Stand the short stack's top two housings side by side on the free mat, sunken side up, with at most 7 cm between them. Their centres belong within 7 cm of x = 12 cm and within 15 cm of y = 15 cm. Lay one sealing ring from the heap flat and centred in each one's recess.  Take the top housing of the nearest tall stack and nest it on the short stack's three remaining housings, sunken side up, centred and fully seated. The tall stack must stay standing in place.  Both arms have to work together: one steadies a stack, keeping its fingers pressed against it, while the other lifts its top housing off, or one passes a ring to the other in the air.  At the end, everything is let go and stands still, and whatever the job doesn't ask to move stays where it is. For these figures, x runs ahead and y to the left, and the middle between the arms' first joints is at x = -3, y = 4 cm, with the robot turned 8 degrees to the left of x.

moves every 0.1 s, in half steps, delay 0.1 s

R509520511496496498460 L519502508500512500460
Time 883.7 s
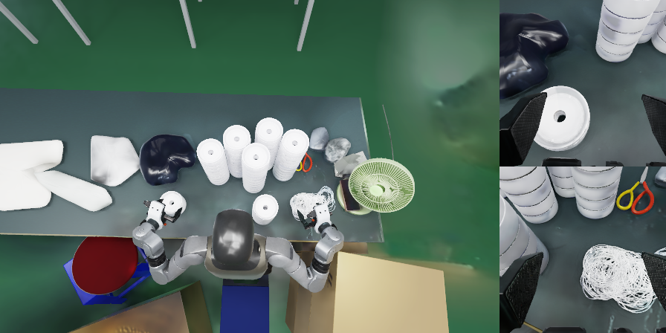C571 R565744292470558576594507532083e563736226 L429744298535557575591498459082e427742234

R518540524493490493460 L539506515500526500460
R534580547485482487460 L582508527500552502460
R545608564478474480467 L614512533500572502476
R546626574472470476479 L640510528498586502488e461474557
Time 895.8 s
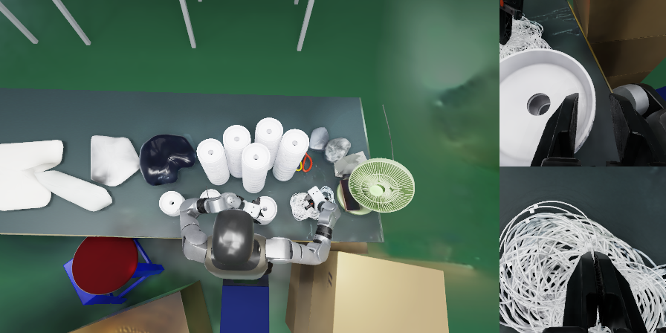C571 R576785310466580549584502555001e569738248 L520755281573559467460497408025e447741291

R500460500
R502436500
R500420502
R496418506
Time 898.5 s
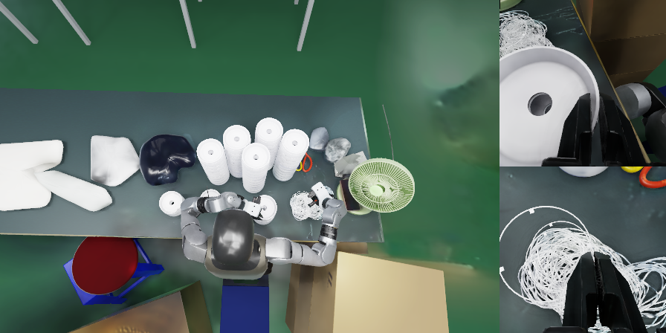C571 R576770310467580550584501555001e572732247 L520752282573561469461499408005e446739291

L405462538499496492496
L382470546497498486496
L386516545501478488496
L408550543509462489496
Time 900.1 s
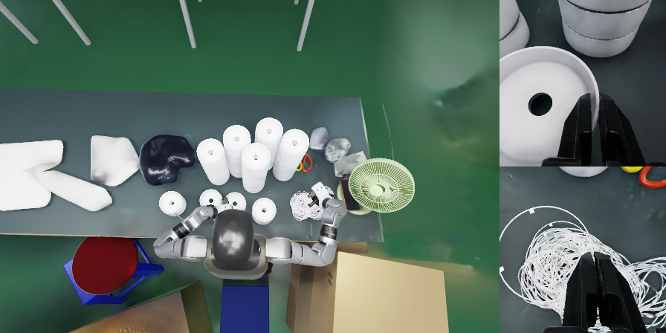C571 R576770310467580550584501555001e572732247 L494780292579560509511500401005e425745257

L505498492
L505498490
L503498492
L502496494
hold
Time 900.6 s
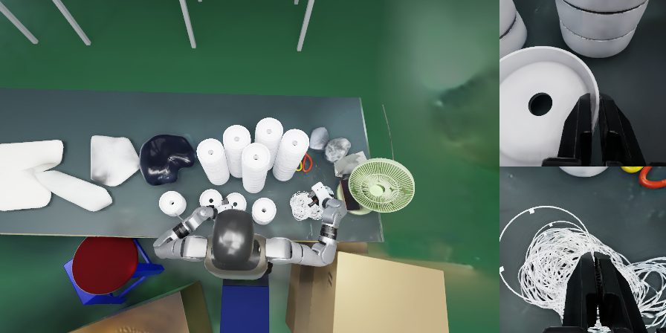C571 R576770310467580550584501555001e572732247 L494780292580560508511499401005e425745256

hold
hold
hold
R484486499500494498500 L500504500
R468472499498488498500 L500506500
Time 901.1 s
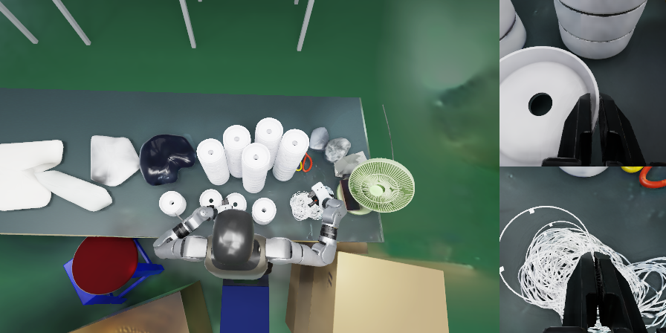C571 R576770310467580549584501555001e573732247 L494780291580560508511500401005e425745256

R428446498498476498500 L500506500498500500522
R400432496498466498500 L498506502498498500522
R374436490500460500500 L500484502498498500516
R365450483500460502500 L500462502
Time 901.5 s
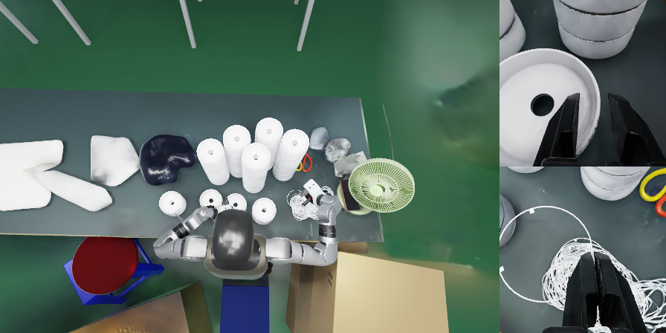C571 R564760310461581544575500567001e574729248 L494780291580559508511499401024e425744257

R385474481500468504500 L510434505500510498500
R413494479498476504500 L517418507500522496500
R455506486498490504500 L540406507498540494500
R479508492 L554402504497550494500
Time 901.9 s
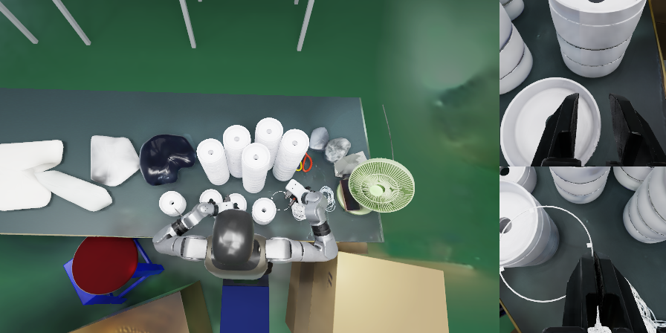C571 R546754308452580537561500579001e574728252 L497768293581558502501502400025e425743264

R492506497 L582414499494546496500
R496504498 L597438488488536503500
R496504498 L609458487489522507500
R498504500 L609472491491512511500
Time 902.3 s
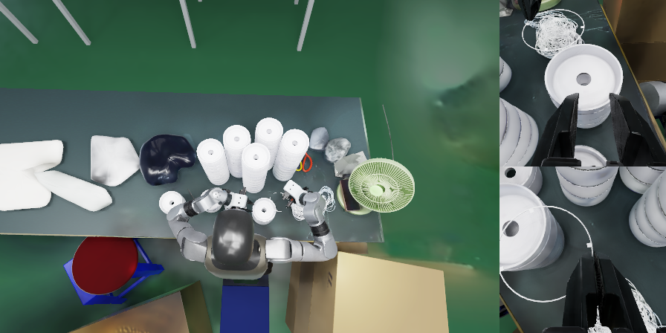C571 R544755308451580536560501580001e574728252 L513751292581554480473504404025e438741285

L585486497493502511500
L562494503495498512500
L529500508497496508500
L513500507
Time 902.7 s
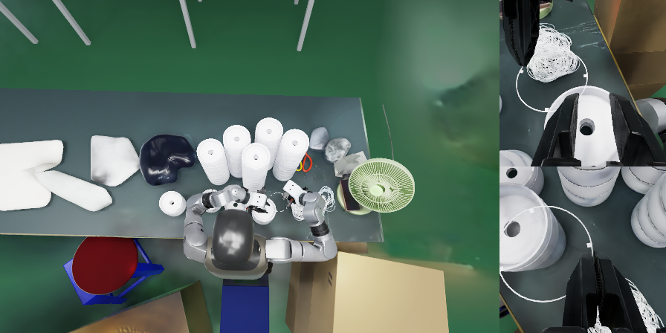C571 R544755307451580536560501580001e574729252 L528748290578557474468500405025e454738294

L501500508
L501498508
L501498508
L502498506
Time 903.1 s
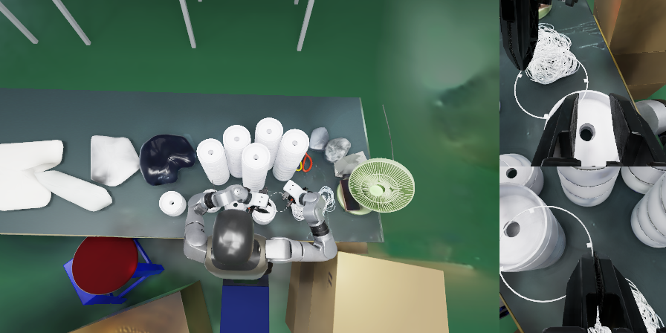C571 R544755307451579536560501580001e574729252 L528748291577558474469500405025e456738295

L502496504
L500496504
L500498504
L502498502
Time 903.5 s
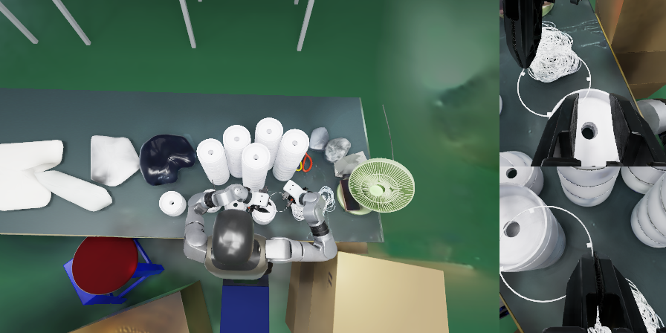C571 R544755307451579536560501580001e574729252 L528748291577559475470500405025e456737295

L502496500
hold
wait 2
L518510495
L535524493
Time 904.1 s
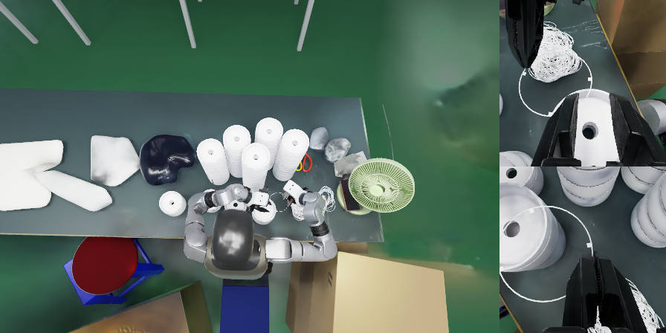C571 R544755307451579536560501580001e574729252 L529748292577559475470500405025e457738295

L547538490
L549546492
L535538495
L520532496
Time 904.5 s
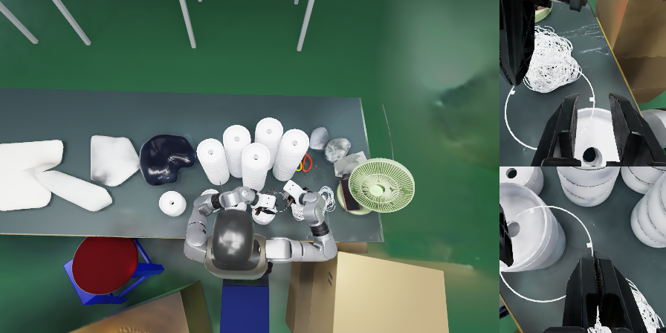C571 R544755307451579536560501580001e574729252 L536752290578558474469499405025e461739294

L508522499500500502489
L506516497500500502489
L502512496500500502479
L502508496500500502485
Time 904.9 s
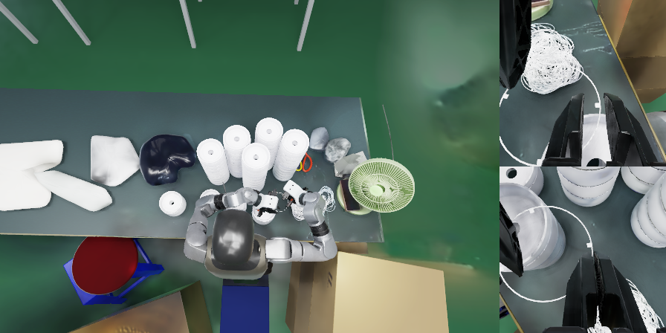C571 R544755307451579536560501580001e574729252 L538755290578558475470499405010e463740293

L500508496
L500508496
L500508496
L500506496
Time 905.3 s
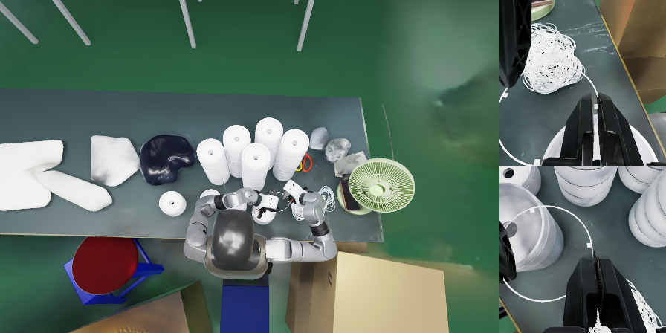C571 R545755308452580537561501579001e574729252 L538755290578558476471500404003e463740293

L498506496
L498504496
L498504496
L498504498
L498502498
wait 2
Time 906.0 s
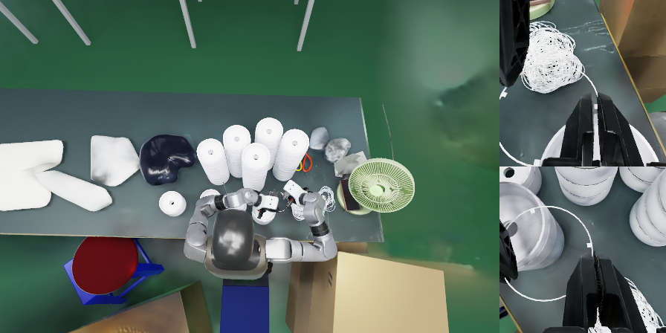C571 R545755308452580536561501579001e574729252 L538756290578559476471500404003e463741293

R498498500500498498521
R498498500500498498521
R502490500500500498515 L502496502
R504484498 L504494504
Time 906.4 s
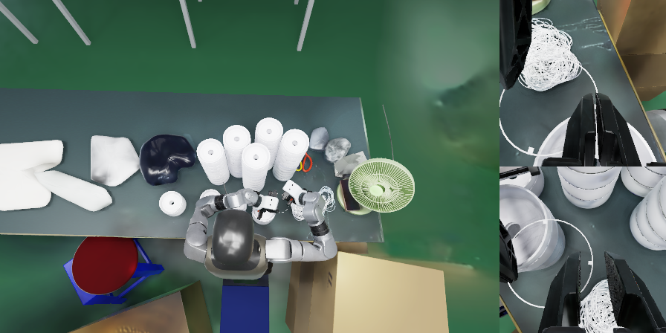C571 R544754308451579536559500580019e574728252 L538757289576559475470498405001e462741293

R526496504500512500500 L481492506502496496500
R544516508500520500500 L459490509502494494500
R577556514500532500500 L417486513501488492500
R603582522502540498500 L388482517499484490500
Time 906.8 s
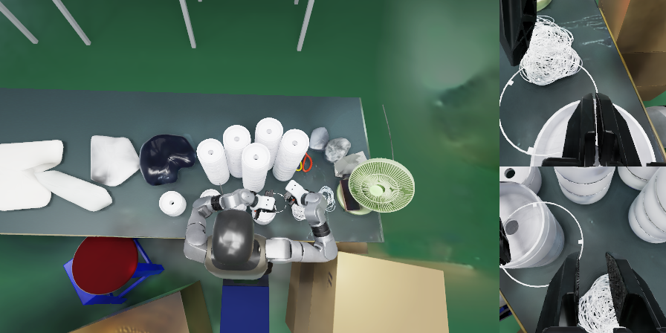C571 R547756307452579537564503577021e574729250 L533757290578559477473499404001e457742291

R622594524502542496500 L368482515499480490500
R629594521500538496500 L366480515501480488500
R607582513498530496500 L366486517505476488500
R580572505498522496500 L368490521507472491500
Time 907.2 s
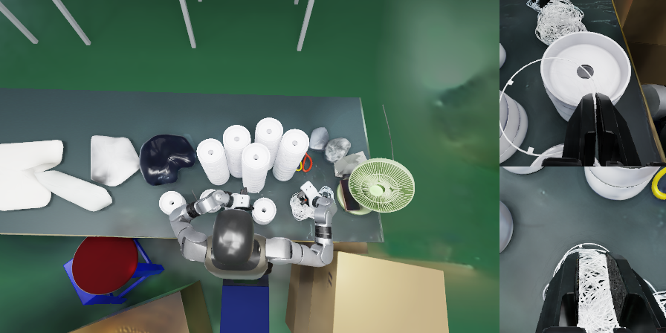C571 R566770311461579548580502560021e571734247 L509758293582557487487496401001e435743280

R542552499498510496500 L369500525509466493500
R520538498498506496500 L369508531510462495500e444470373
R508522499 L372522538512456501500e472478381
R504512498 L370534545513452507500
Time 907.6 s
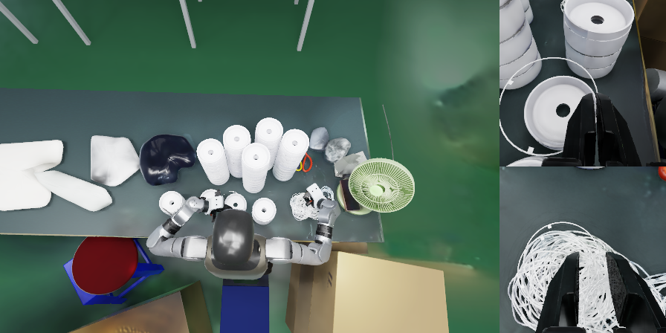C571 R573779312465579550583502555021e570737248 L486761295584554504508494401001e420738258

R506504498 L394534539511458511500
R504504498 L419530531507466511500
R504504498 L456516520505482508500
R504504498 L477510510502490506500
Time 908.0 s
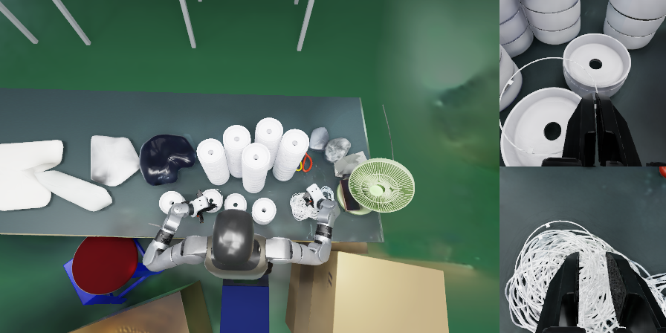C571 R573780312465579550584502555021e570737248 L470767300579556524531498405001e420737245

R502502498 L490504505
L492502501
L492502499
L492502499
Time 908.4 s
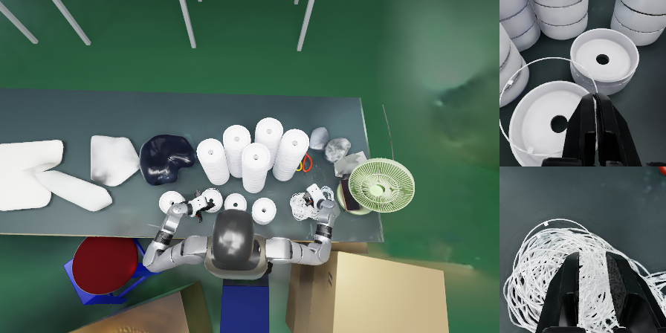C571 R573780312466580550584501554021e570737248 L469768300578557526533499406001e420737244

L494502500
hold
hold
hold
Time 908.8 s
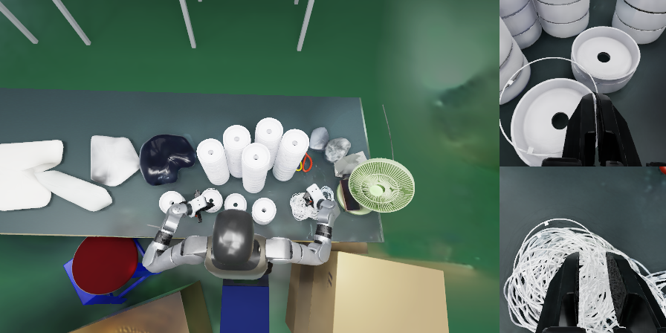C571 R573780312466580550584501554021e570737248 L468768300577558527533499406001e420736245

hold
R504512502 L496506500490502499500
R506522504 L494512500480502496500
R506528502 L492532497468502497500
R502528500 L495550492458502495500
R500520500 L497550492468502497500
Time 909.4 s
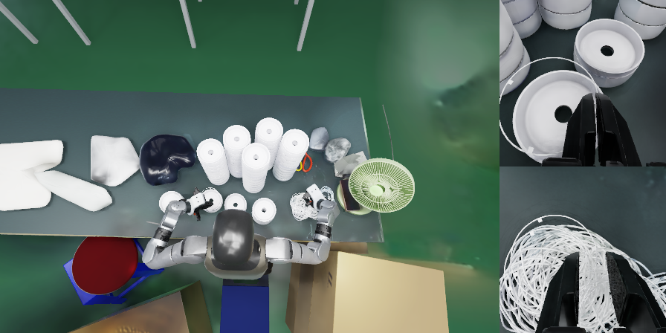C571 R574783312467580550584501554021e569738249 L466771302577560521533490406001e419737248

R498514502 L501544490480500496500
R498508502 L503530488492500497500
R498504502 L504520494
L504510496
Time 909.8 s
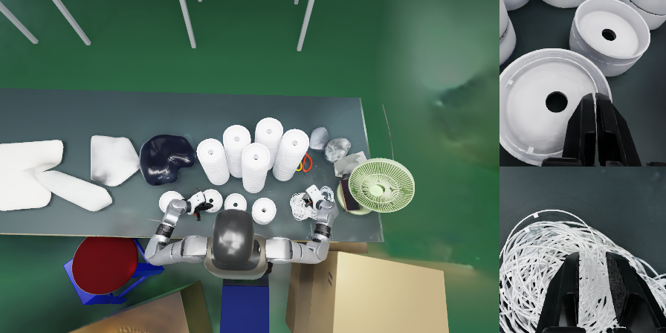C571 R574785312467580550584501554021e569739250 L466777301578561515534480408001e420738250

L504508496
L504504498
L504504498
L504502498
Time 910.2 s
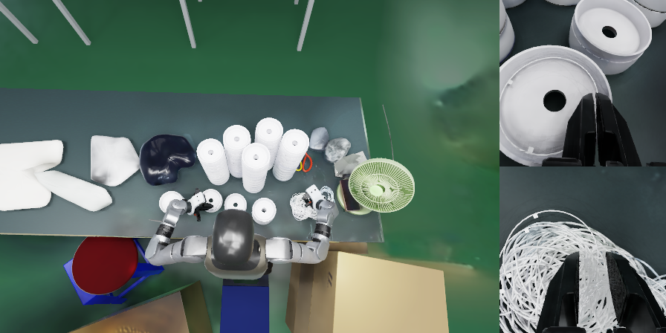C571 R574785312466580550584501554021e569739250 L466778301578561515534480408001e420739250

L504502496
L504502498
hold
hold
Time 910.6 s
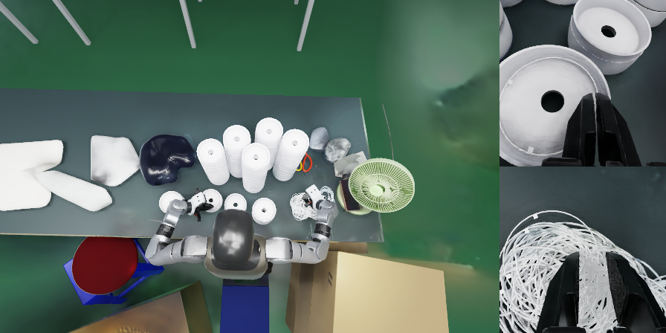C571 R574785312466580550584501554021e569739250 L466778301578561515533480408001e420739250

hold
hold
R500500500500500500490 L500500502500500500514
R500500500500500500490 L500500504500500500509
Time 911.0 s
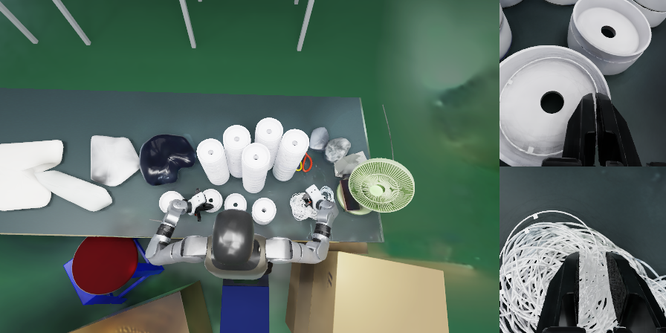C571 R574785312466580550584501554019e569739250 L466778301578561514533479408002e420739251

R500500500500500500483 L500498504500502500505
R500500498500500500488
L498484500
R500500500 L498468500
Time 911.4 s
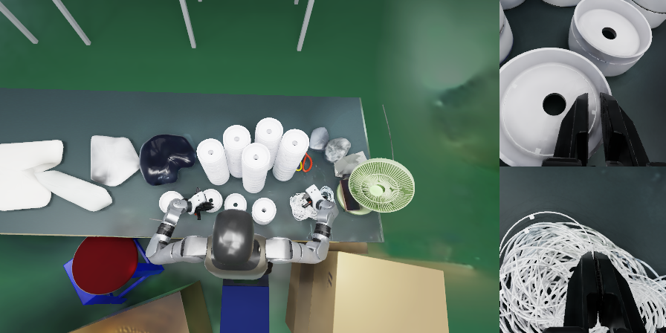C571 R574785312466580550584501555000e569739250 L466778301578561514532479408008e420739252

R500494500 L524446496504516500514
R500488500 L549434492510534499514
R500474500 L594434484514552497509
R504462500 L625444470512564495500
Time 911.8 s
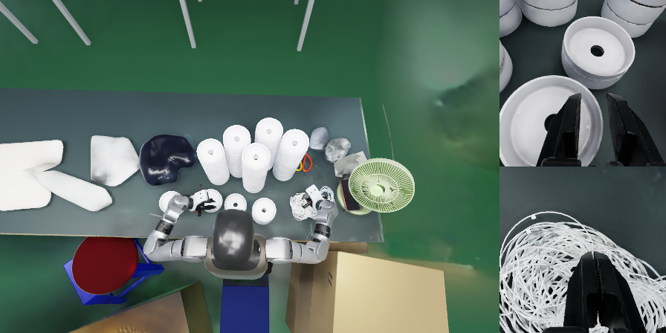C571 R574785312467580550584501555000e569739249 L471769302579561507520485403021e420737256

R488438501500496500500 L644452462508556495500
R470420500500490502500 L642460457506544498500
R436396499500480502500 L640464459504532500500
R410380495500474502500 L639462465504528502500
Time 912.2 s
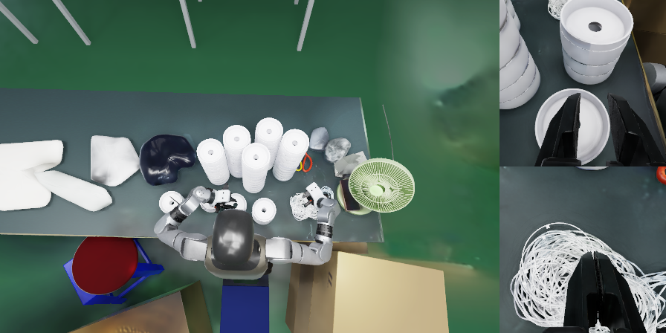C571 R572774312466581548582500558000e571735249 L497758297581557486487495401022e428740274

R383388488500466502500 L637464467502524502500
R369404481500460502500 L633466469502520504500
R386448477500464504500 L602478480500512504500
R410484475498472502500 L575486490502508504500
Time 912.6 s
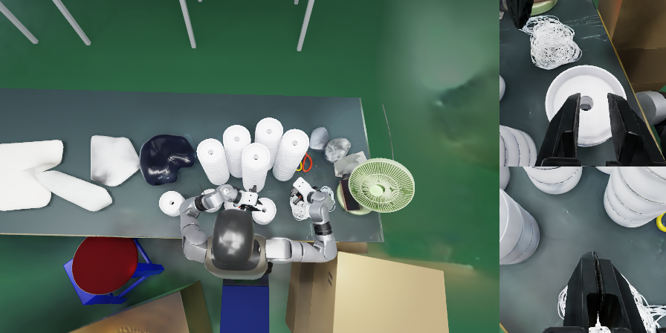C571 R552756311457580541568499574000e574729251 L522749292579557476471500404022e448741291

R449506480496486504500 L536496499
R477504490498494502500 L518498501
R496502496 L504500504
L502500504
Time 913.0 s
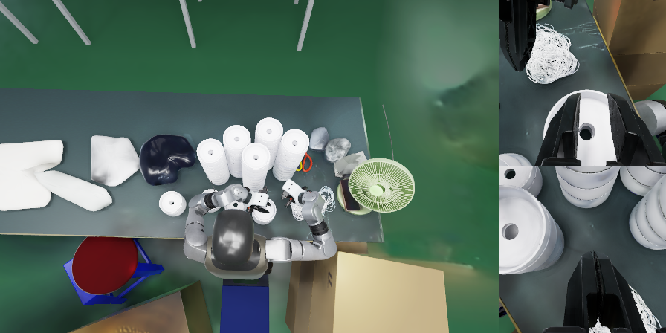C571 R544755308452580536560500580000e574729253 L528748291577558474469499405022e456739294

L502498504
L502498502
L502498502
hold
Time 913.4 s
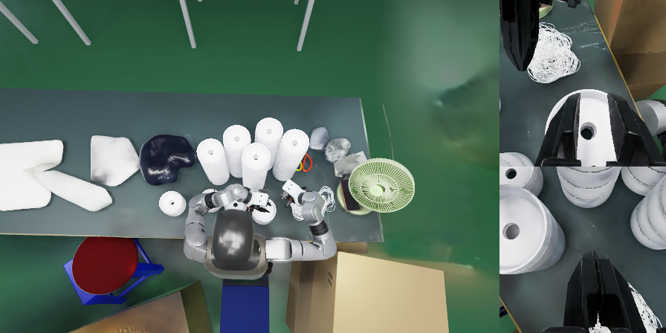C571 R543755308451580536560501580000e574729253 L528748291577558474469499405022e456739294

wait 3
R520514504502506500521
R538528507502514502521
R579552515504526502515
R612566523506536498500
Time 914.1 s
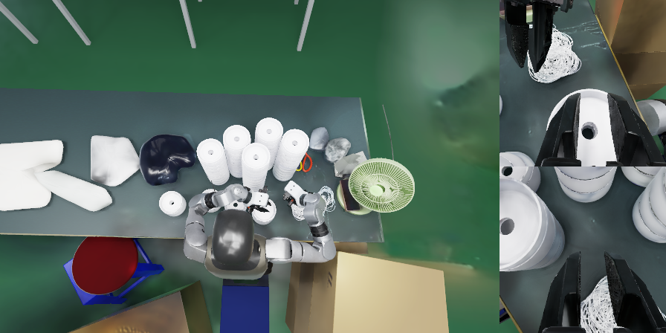C571 R547759307451579537564504577019e573731250 L528748291577558475469500405022e456739294

R632574525504540494500
R635574523501540492500
R605570515498530494500
R574568508496520496500
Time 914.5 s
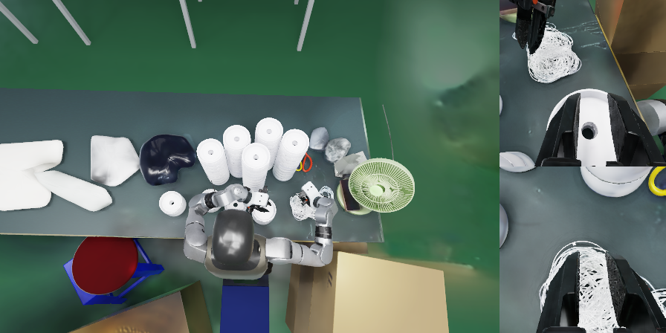C571 R567771311462579549581502559020e571735247 L528748291577558475469500405022e456739294

R536552503498508496500
R516538499
R504520498
R502508498
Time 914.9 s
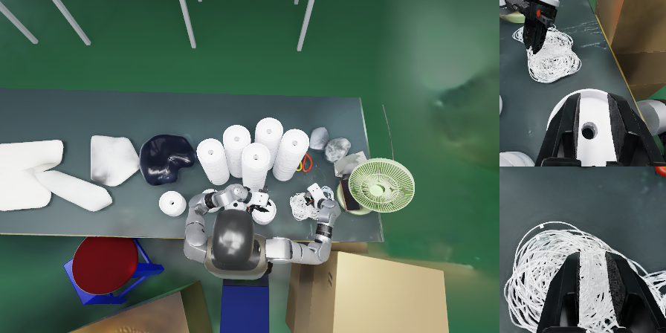C571 R574780312466579550585503553020e570737249 L528748291577558475469500405022e456739294

hold
hold
hold
hold
R498510498
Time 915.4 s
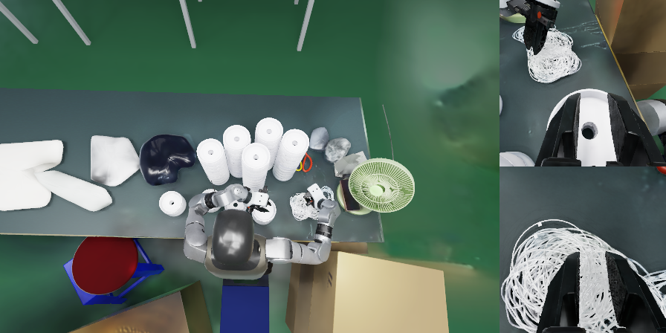C571 R574780312466579550584502554020e570738249 L528748291577558475469500405022e456739294

R498520498
R498526498
R500528498
R500520500
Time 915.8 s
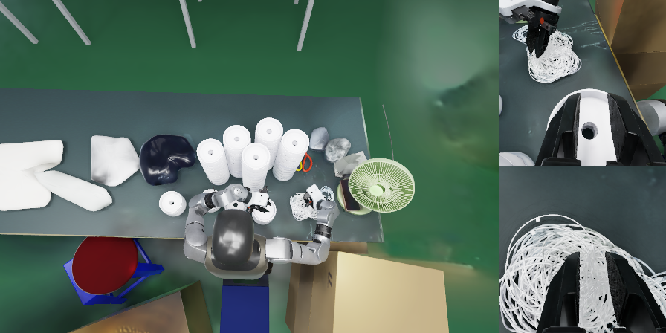C571 R574783312466580550584502554020e569739249 L528748291577558475469500405022e456739294

R500514500
R500506500
hold
hold
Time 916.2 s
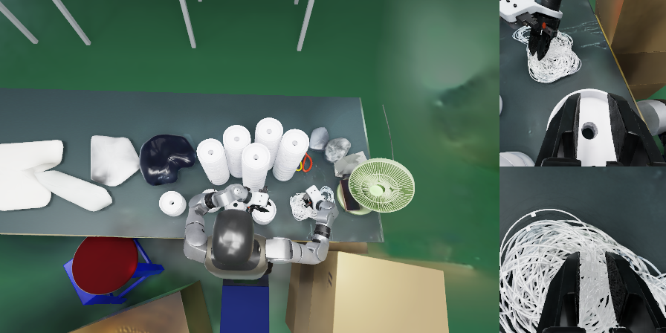C571 R574786311466580550584502554020e568740249 L528748291577558475469500405022e456739294

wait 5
R500500502500498500491
R500500502500498500491
R500500500500500500483
R500500498500500500488
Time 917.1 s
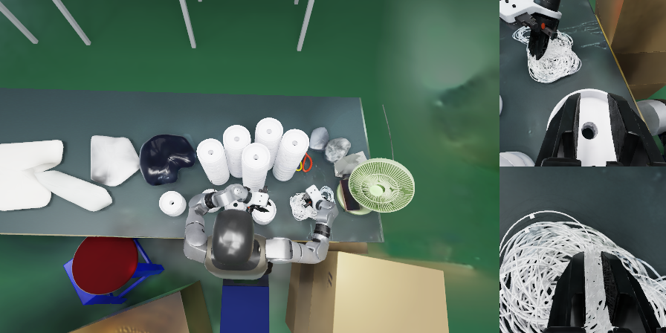C571 R574786312466580550584501555008e568740250 L528748291577558475469500405022e456739294

hold
hold
R500492502
R500486502
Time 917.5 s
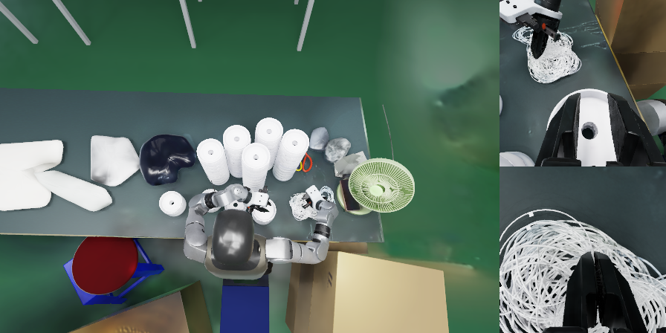C571 R574786312466580550584501555001e568739249 L528748291577558475469500405022e456739294

R502474500
R502464500
R486440499500496500500
R470420500500492502500
